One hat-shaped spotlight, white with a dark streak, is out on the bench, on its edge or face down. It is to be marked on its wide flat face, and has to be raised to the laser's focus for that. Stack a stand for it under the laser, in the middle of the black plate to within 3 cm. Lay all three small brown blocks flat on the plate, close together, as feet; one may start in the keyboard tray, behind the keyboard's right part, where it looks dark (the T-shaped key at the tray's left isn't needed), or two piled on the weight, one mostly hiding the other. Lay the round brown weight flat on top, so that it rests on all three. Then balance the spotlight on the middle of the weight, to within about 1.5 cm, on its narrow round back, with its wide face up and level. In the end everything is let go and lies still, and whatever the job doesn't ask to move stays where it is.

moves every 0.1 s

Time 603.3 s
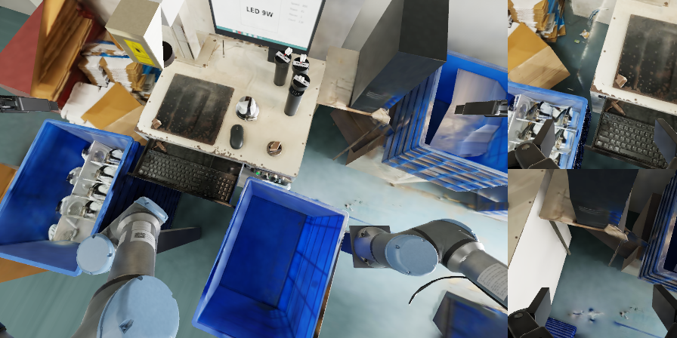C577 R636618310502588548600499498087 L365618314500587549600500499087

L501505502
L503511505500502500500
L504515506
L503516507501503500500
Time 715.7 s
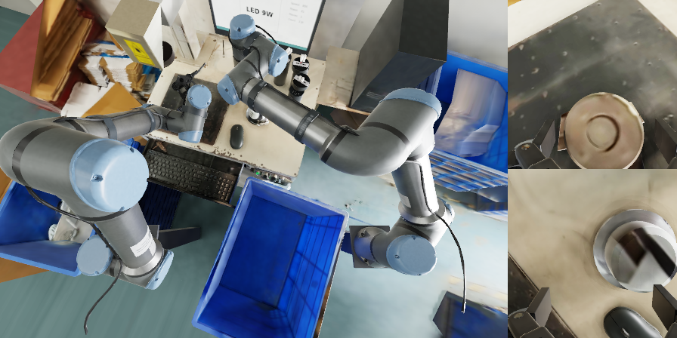C577 R492699372501600491570492429087 L427713377464582545577500563087

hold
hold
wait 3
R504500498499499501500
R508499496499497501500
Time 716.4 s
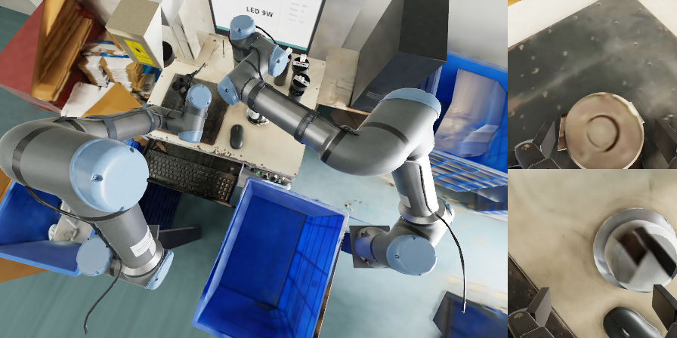C577 R493699371501599490571492430087 L427713377464582545577500563087

R512499495499497500500
R509497497
R509498497501498500500
R509498497
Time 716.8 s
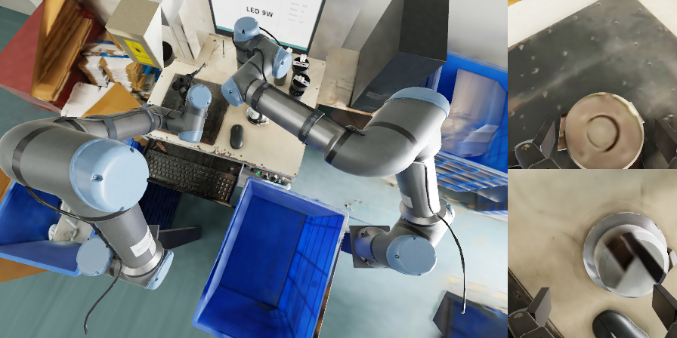C577 R496699370501599490573492432087 L427713377464582545577500563087

R510497497
R509497497500499500500
R508497497
R508498498
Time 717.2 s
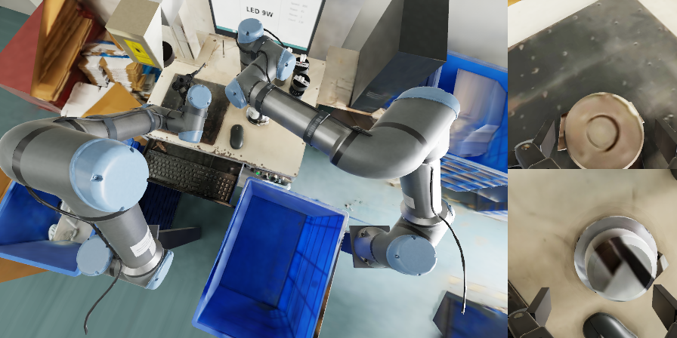C577 R498699368501599490574492433087 L427713377464582545577500563087

R507498498500499500500
R507498498
R505498498
R505498499
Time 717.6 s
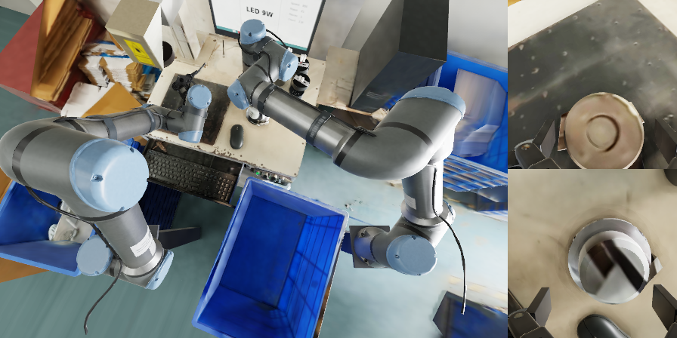C577 R500699368502599490575492434087 L427713377464582545577500563087

R504498499500499500500
R505498499
R504498499
R505498499
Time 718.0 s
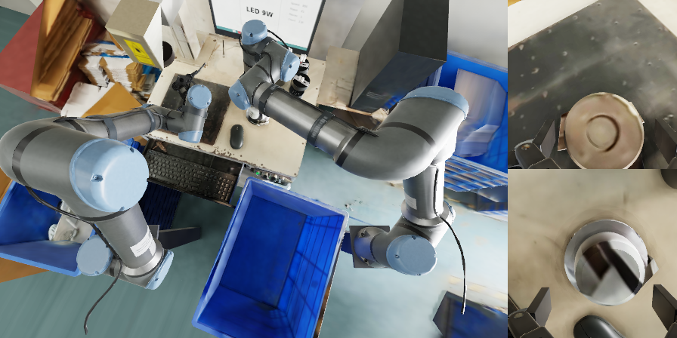C577 R501699367502599489575492435087 L427713377464582545577500563087

R504497500
R504498500
R504498499
R504498499
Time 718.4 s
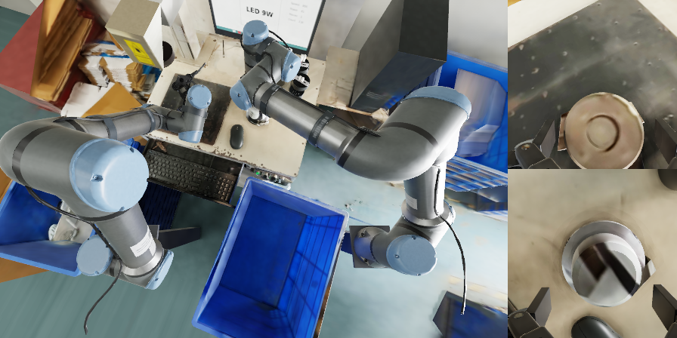C577 R502699367502599489575492435087 L427713377464582545577500563087

R504497499
R504498500
R504498499
R504498499
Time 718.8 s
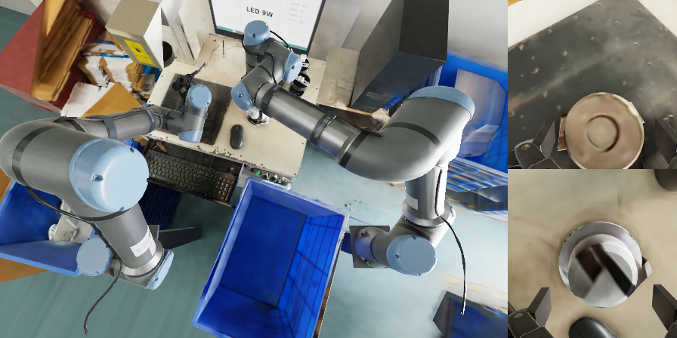C577 R503699366502599489575492435087 L427713377464582545577500563087

R504498499
R503498500
R502498500
R501498501
R501498501
R501498501
R502498500
R502498500
R501498500
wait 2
R501505500501499500500
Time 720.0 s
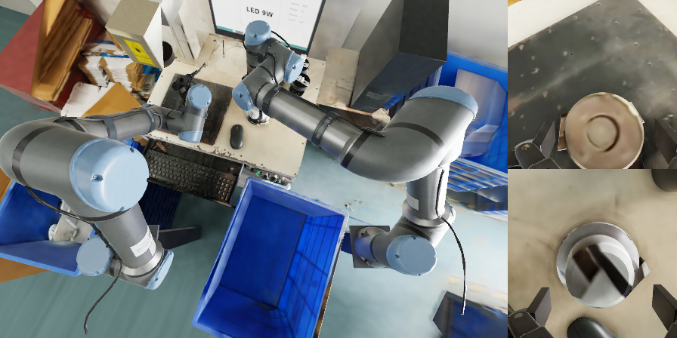C577 R504699366502599490575492435087 L427713377464582545577500563087

R502511500
R502516499
R501512498
R501514498
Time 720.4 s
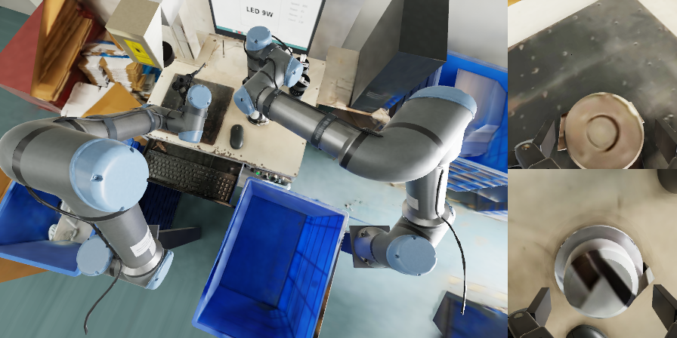C577 R504703366502600491576493435087 L427713377464582545577500563087

R500515498
R500515498
R501512498
R501510498
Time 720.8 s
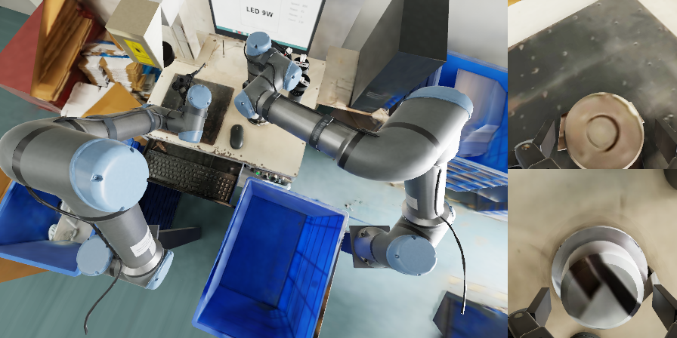C577 R504707365502600491576493435087 L427713377464582545577500563087

R501511498
R501511498
R501511498
R500510498
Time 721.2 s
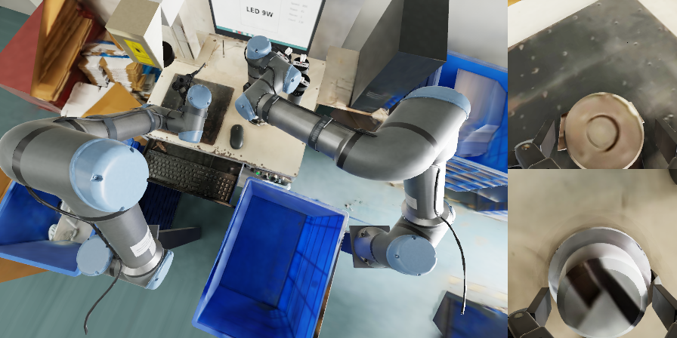C577 R504710365502600491576493435087 L427713377464582545577500563087

R500510498
R500510498
R501510499
R501508499
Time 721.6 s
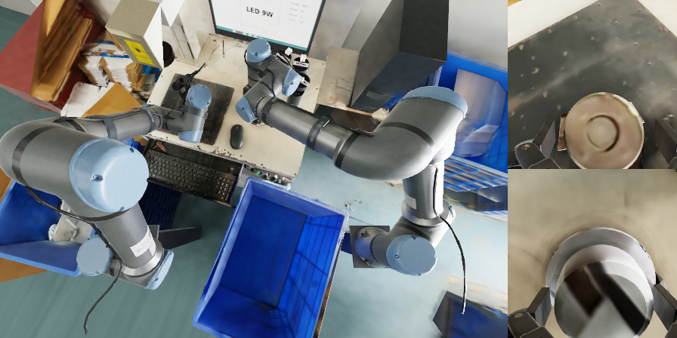C577 R504713365502600491576493435087 L427713377464582545577500563087

R501506499
R501505499
R501505499
R501505499
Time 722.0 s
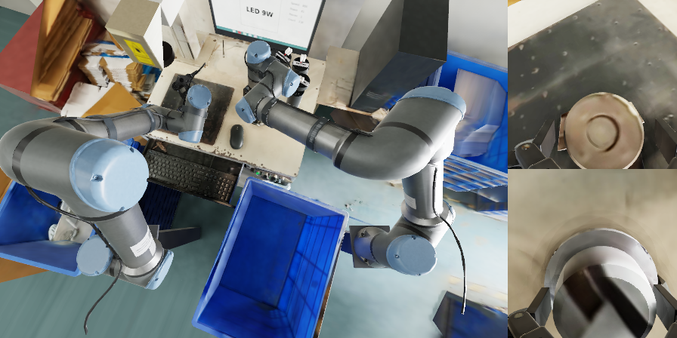C577 R504714365502600491576493435087 L427713377464582545577500563087

R501504499
R500503499
R500502499500499500460
R500502499500499500460
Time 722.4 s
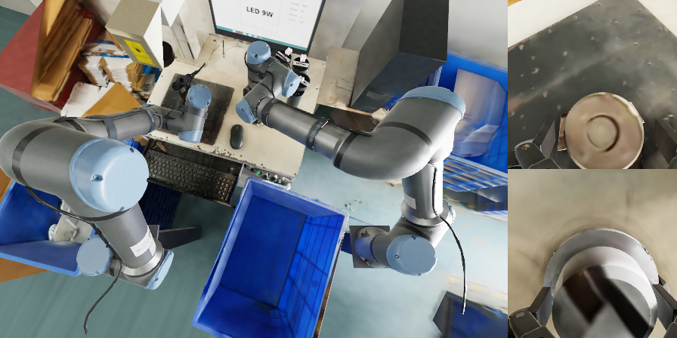C577 R504715365501600491576493436082 L427713377464582545577500563087

R501502499500500500460
R501502499499500500460
R501502499499500500460
R501502499499500500460
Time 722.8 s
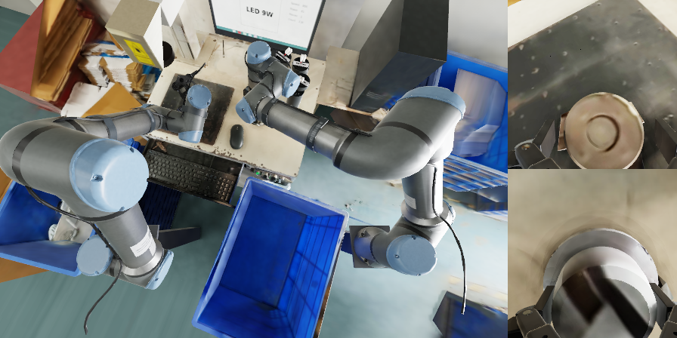C577 R504715365501600490576493436079 L427713377464582545577500563087

R501502499
R501502499
R501502499
R501502499
R501496499
R501490499
R501484499
R499485501
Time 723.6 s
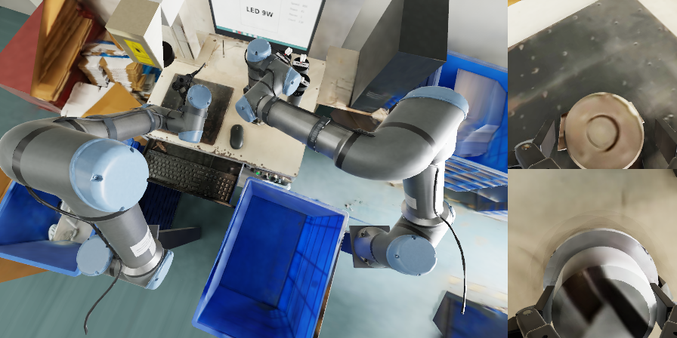C577 R505712364502599490576492436079 L427713377464582545577500563087

R500491501
R500496501
R500498500
hold
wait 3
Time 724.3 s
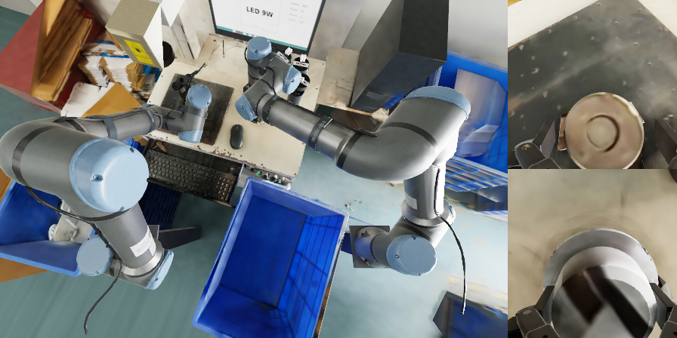C577 R504710365501599490576492436079 L427713377464582545577500563087

hold
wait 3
R499494497500500501490
R498489494500501503490
R498485492500502504490
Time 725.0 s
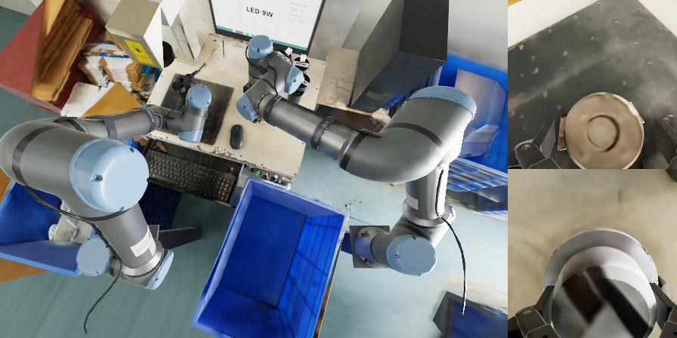C577 R504708363499599490576494435079 L427713377464582545577500563087

R498489494500502504490
R498492492499502505490
R497494488499502507490
R496494485499503508490
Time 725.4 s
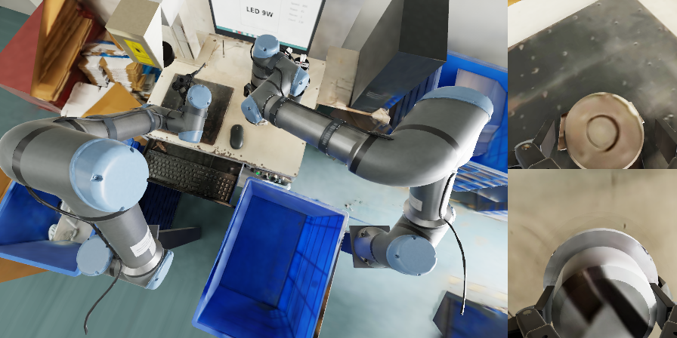C577 R503705359491599489574499433079 L427713377464582545577500563087

R496494485499503508490
R496495488499503507490
R497494487499503508490 L500494500
R496493487499504509490 L500489500
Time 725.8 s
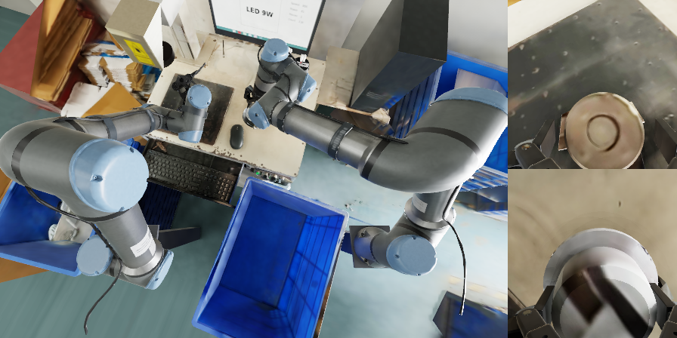C577 R501702354481597489571506430079 L427712376463582544577500563087

R496493486498504510490 L500484500
R496493487498504510490 L500483500
R498496490499503507490 L500487500
R499496492500503505490 L501487498
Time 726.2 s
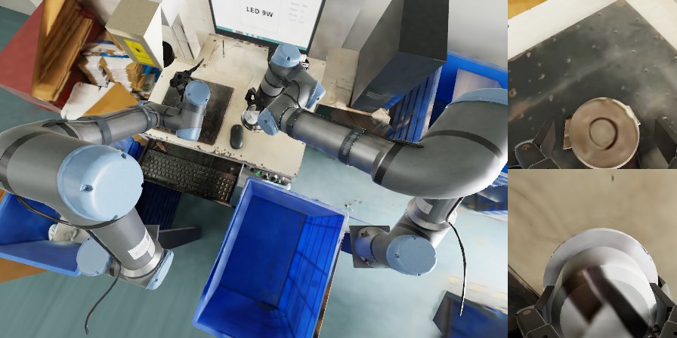C577 R500700350470595488567512427079 L427708376463582544577500563087

R498497494500502505490 L503486496499502500500
R497495493499502506490 L504483494499503499500
R498496493499502506490 L504485494499503499500
R499496493499503506490 L503485494499503500500
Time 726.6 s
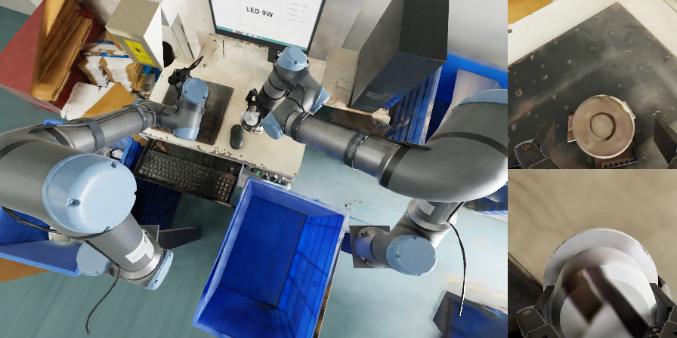C577 R499699347463592488564516425079 L428702374465583545579500561087

R498496493499503506490 L503485494499503500500
R498496493499502505490 L504485493499503500500
R498496494499502505490 L505487491499503499493
R499496495500502505490 L506489490498504500493
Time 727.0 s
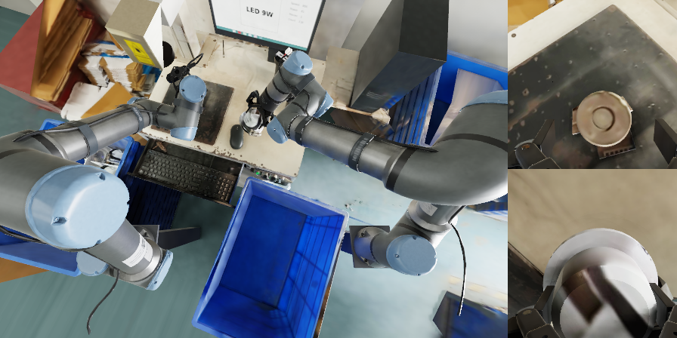C577 R499698345457589488561519423079 L429698372467583545581501558087

R499496495499502506490 L506490488498505499494
R499496495499502505490 L507490488498505500500
R499497495499502505490 L507489488498505499500
R499496495500503505490 L507489489498505500500
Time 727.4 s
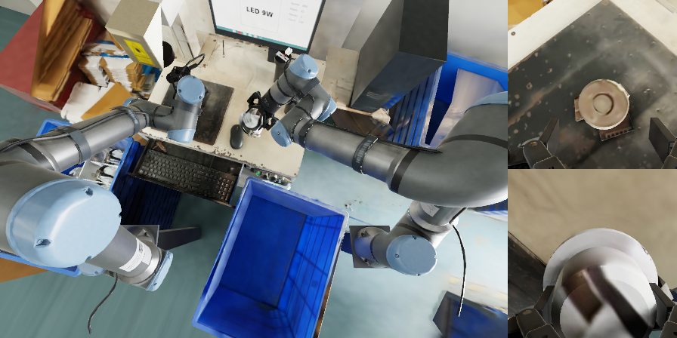C577 R498696343450586489557523421079 L432694367471585544585502552080

R499496494500502506490 L506489489498505499500
R499497495499502505490 L506491490498505500500
R499497496499502505490 L506491490498505499494
R499497496499502505490 L507491489498505499494
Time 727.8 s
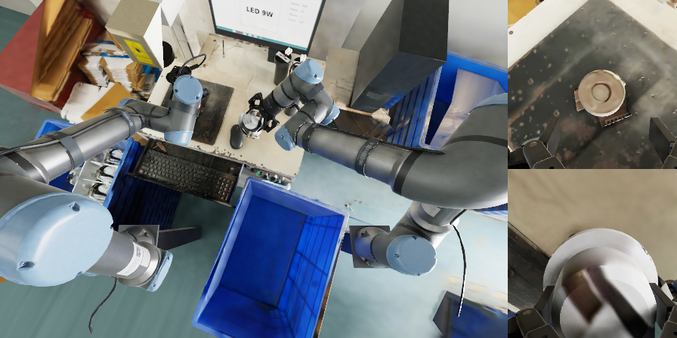C577 R497695341444582490553526419079 L434691364474586544588503547078

R499496496499502505490 L508489489498505499495
R499496496499502505490 L508489489498505500500
R499496496499503505490 L508489489498505500500
R499496496500503506490 L508490489498505499500
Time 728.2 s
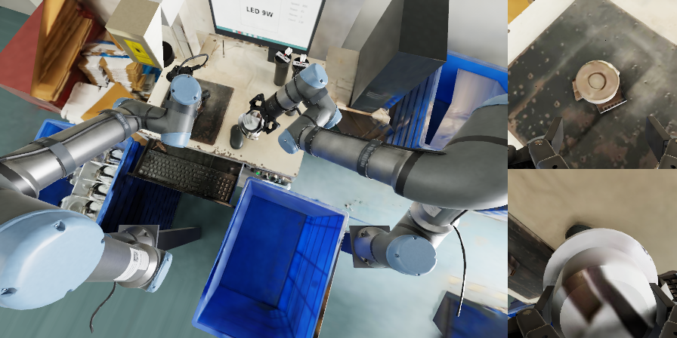C577 R497693339438578491548529417079 L437687360477588543591504541075

R499496496500502506490 L508490489498506499500
R499497497500501504490 L506492491498505499500
R499497497499501504490 L507491491498504500494
R499497497499502504490 L507491491498504500494
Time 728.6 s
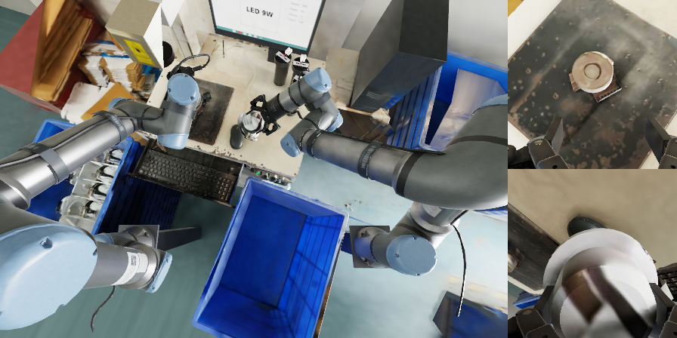C577 R497691338433574492545532416079 L439685356480589541593504535072

R500497497499503506490 L509489490498505500494
R500498497499503505490 L509489490498506499500
R500498497499502505490 L510490490498505499500
R499498497499502505490 L509489491499505499500
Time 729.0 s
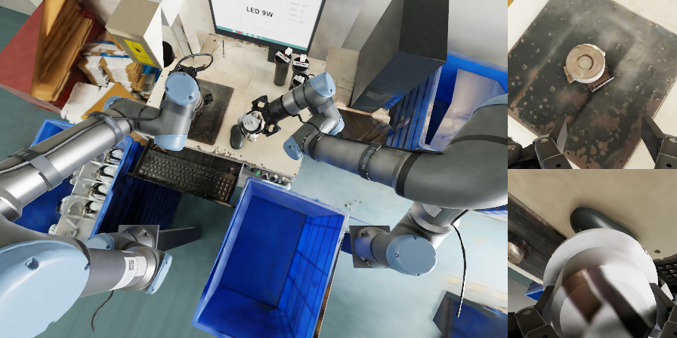C577 R496690337428569494540534415079 L443681352484590540596504529069

R499499497499502506490 L509489490498505499500
R500499497499502505490 L507490492499505499500
R500500498499502504490 L508491492498504500493
R500499498499502504490 L509490492499504500493
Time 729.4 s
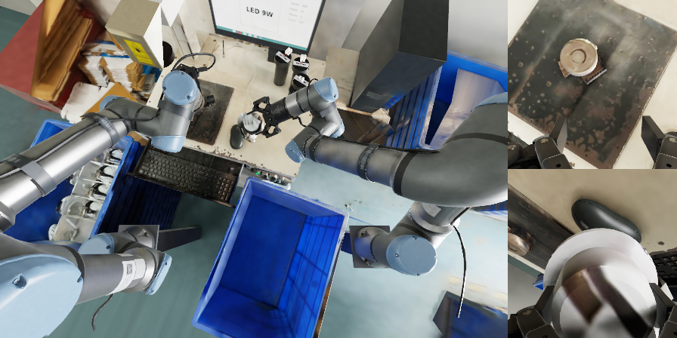C577 R496688336423564495535536414079 L446678349486591539597504523066

R500499498499502505490 L511489491498505500494
R500498498499502505490 L510489491499505499500
R500498499499502505490 L510489491498505499500
R500498498499502505490 L510489491498505499500
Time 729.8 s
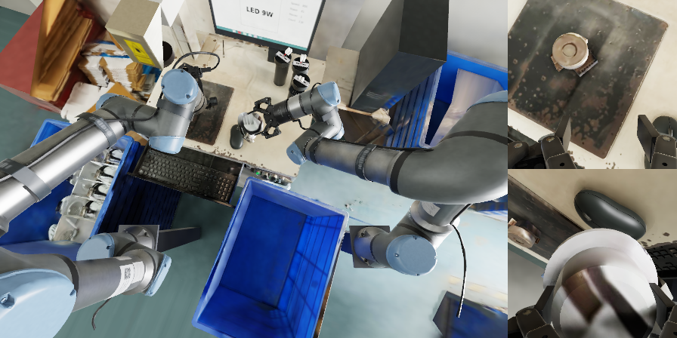C577 R496687335419559496531537413079 L449675346489592538598504518062

R500499498499502505490 L511489491498505499500
R500500498499502504490 L509491492499504499500
R500499499499502504490 L509490493499504500493
R500499499499502505490 L510490493499504500493
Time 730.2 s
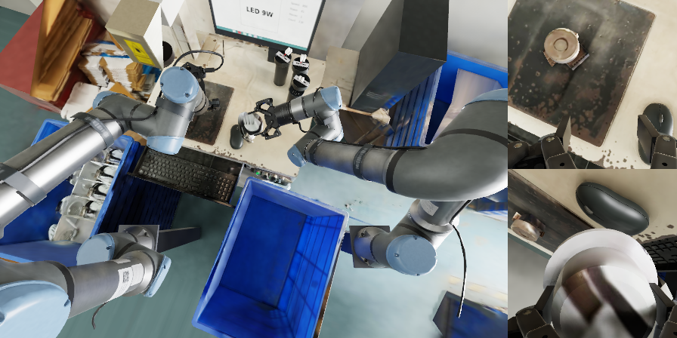C577 R496685334415553498526538411079 L453672343492593536599504512059

R500498500499502505490 L512489493499505500493
R500499500499502505490 L512490493499504499500
R501498499499502505490 L512489493498504499500
R501499499499502505490 L512489492498504499500
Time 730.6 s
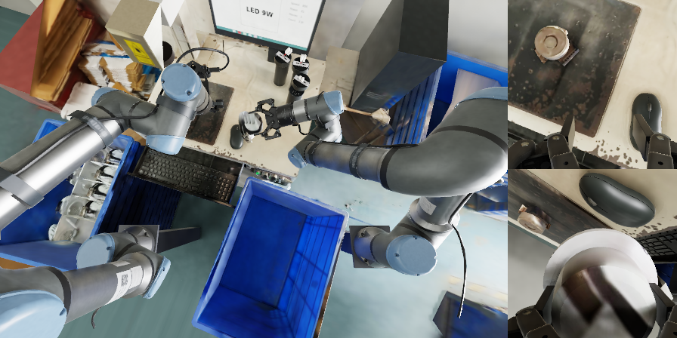C577 R496684334412547500521539410079 L457668340495594534600504506055

R501499499499502505490 L512489492498505499500
R500500500499502504490 L510491494499504500500
R500499500499502505490 L510491495499504500493
R500499500499502505490 L512491495499503500493
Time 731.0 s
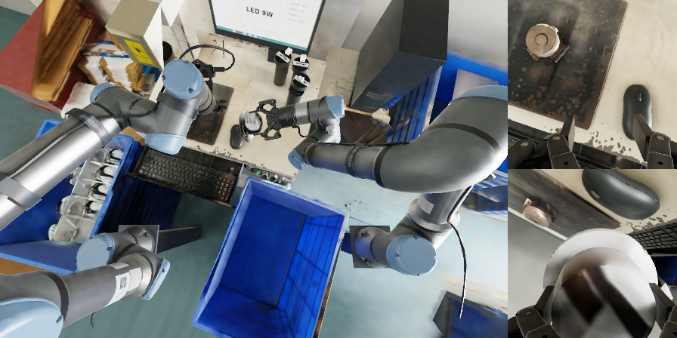C577 R496683334409541502516540410079 L461665338496595532600503501052

R501499500499502505490 L513490494499503499493
R501499500499503505490 L514490494499503499500
R501498501499503505490 L513491494499504499500
R500499501499502505490 L513490495499504500500
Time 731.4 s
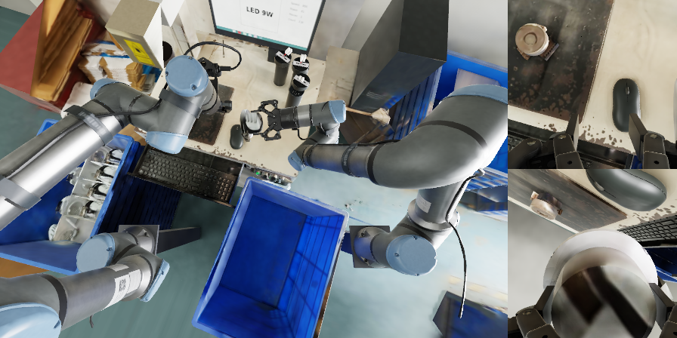C577 R496681334407536504511540409079 L465662336498595531600503497048

R500499501499502505490 L513491495499504500500
R500498501499502504490 L511492495
R501498501499502504490 L512493496499502499500
R501499501499502504490 L513493497499502499500
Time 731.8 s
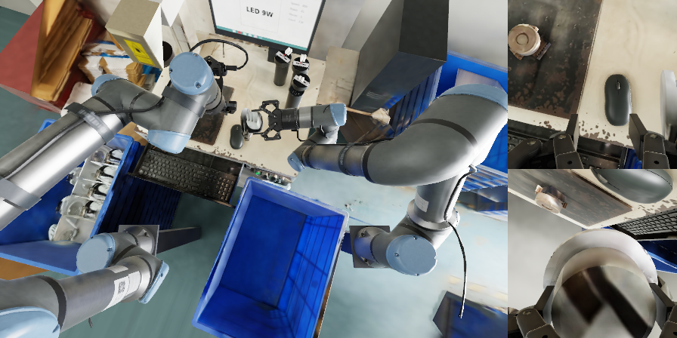C577 R496680334405530506506539408079 L470659334500595530600502493048

R501499502499502505490 L515492497499503499500
R500498503499502506490 L514493497
R500498503499502506490 L515492497499503500500
R500498502499502505490 L515492497
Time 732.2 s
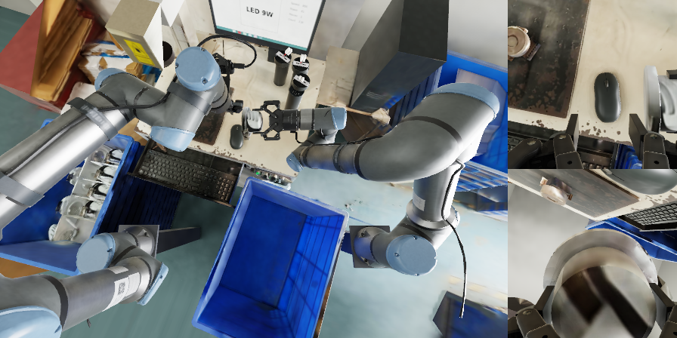C577 R496679334403522508501539408079 L475656332501596529599501490048

R501497502499503505490 L515493497499503500500
R501498503500502504490 L512494497
R500498503499502505490 L513495499499502500500
R500498503499502505490 L514494499
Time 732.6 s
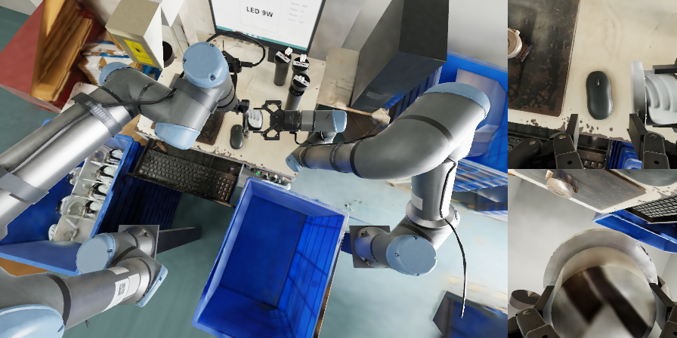C577 R497677335402517511496538408079 L480654332502596528599501487048

R501498504499502505490 L515495500499502499500
R501499504500502504490 L513495500
R501499504500502504490 L512496500499502500500
R501499503499502504490 L511496500
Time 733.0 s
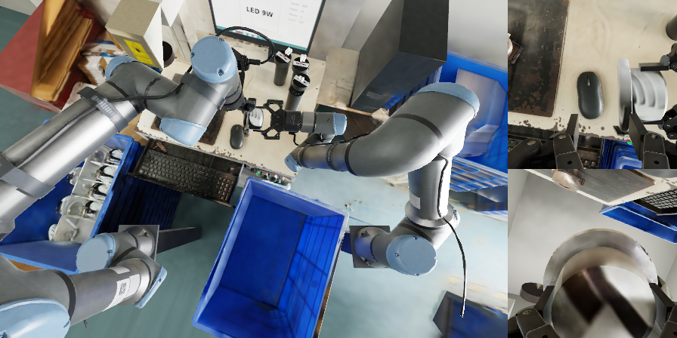C577 R497676336401511513492537408079 L485652331503596527599501485048

R500499502499502503490 L509496500
R500499502499501503490 L508497501500501500500
R500500502 L508497501
R500501502500501502490 L507498501
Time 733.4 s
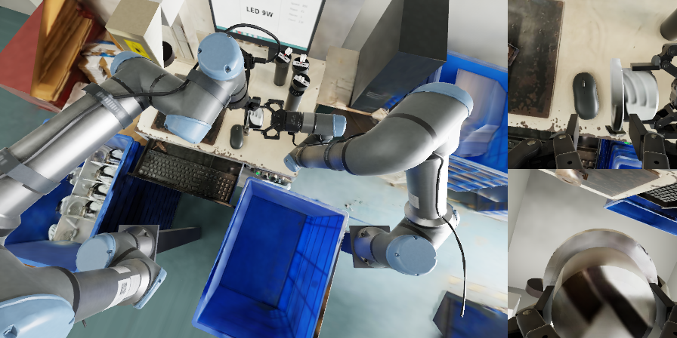C577 R497675337401508514489536407079 L488651332503596527599501484048

R500500502 L505498500
R500500502500501502490 L504498500500501500500
L505498500
R500501502499501502490 L506498501
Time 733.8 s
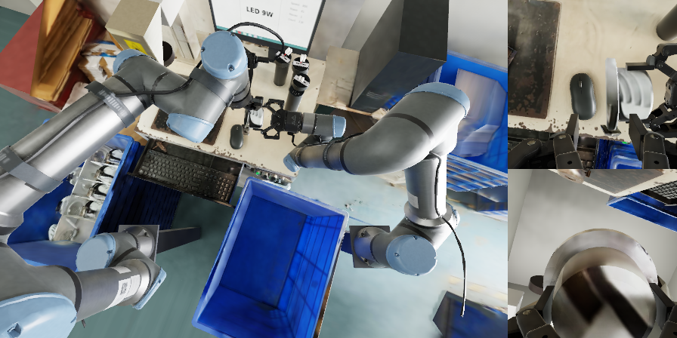C577 R497674337401505515488536407079 L490651332504596527599501483048

R500501502 L505499501
R500500503500501502490 L504499501
L503499500499501499500
R500501502500501502490 L504499500
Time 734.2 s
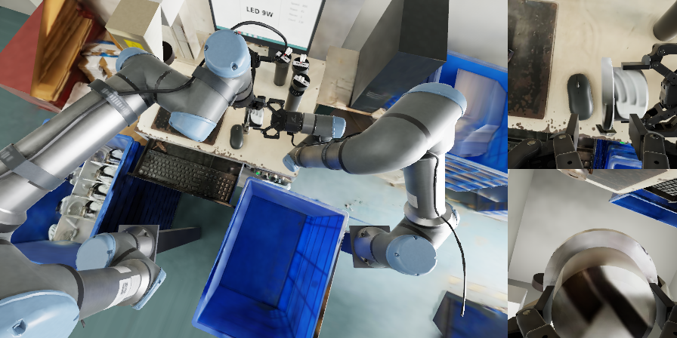C577 R498674337401503516486535408079 L491650332504596526598500483048

L503499501
R500501502 L503499501
L503499501
L503499500
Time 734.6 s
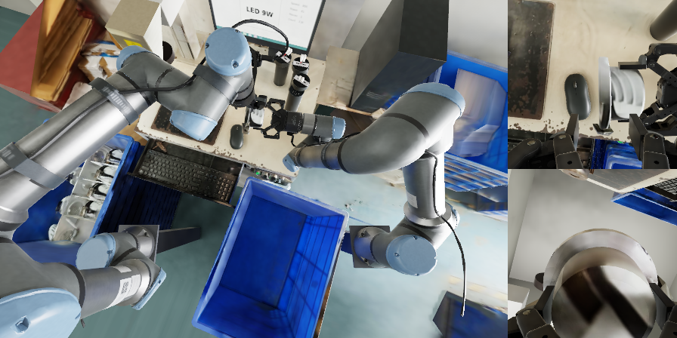C577 R498674338401502517485535407079 L492650332505597526598500482048

R500500501500500501490 L502499501
L502499500
R500500501500501502490 L503499501
L503499500
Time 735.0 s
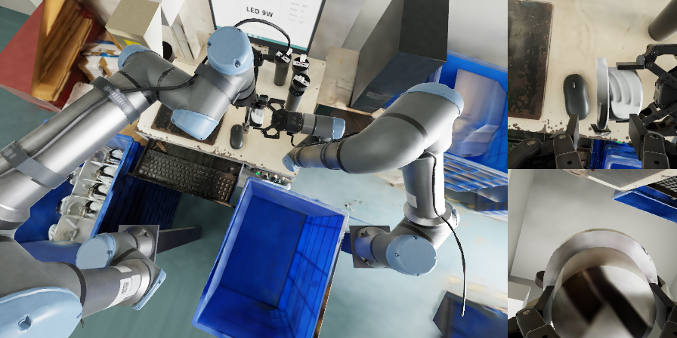C577 R498674338401501517484535408079 L493650332505597526598500482048

L503499501
R500501501 L502499501
L502499501
hold
